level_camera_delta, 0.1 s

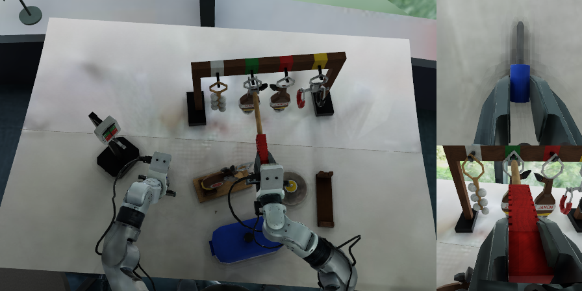R 116 904 328, -8 18 98, 100 -1 8, 22. L -151 1116 327, 9 90 43, 97 2 -23, 15. Camera 1132, 1 93 37, 100 -1 0

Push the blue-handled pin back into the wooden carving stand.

R500500500500500500478 L501486503502500498487
